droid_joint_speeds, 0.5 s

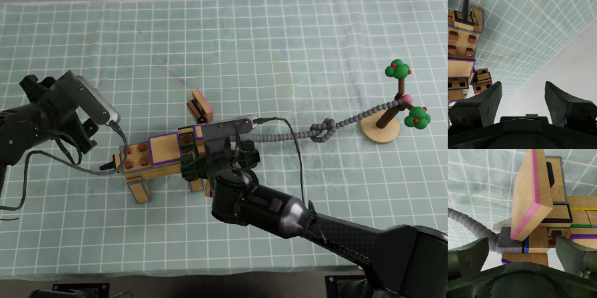R joints 62 93 -69 -40 50 72, 283 -4 162, 63 11 -77, -19 98 -1, 88. L joints -9 71 -74 -7 58 47, 325 223 283, 62 -18 -76, 67 63 40, 60. Camera 3 -12 856, 38 -1 -93, -3 -100 0

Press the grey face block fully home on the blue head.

[-0.01, 0.01, 0.01, -0.01, -0.02, 0.01, 0.12, 0.00, 0.00, 0.00, 0.00, 0.00, 0.00, 0.40]
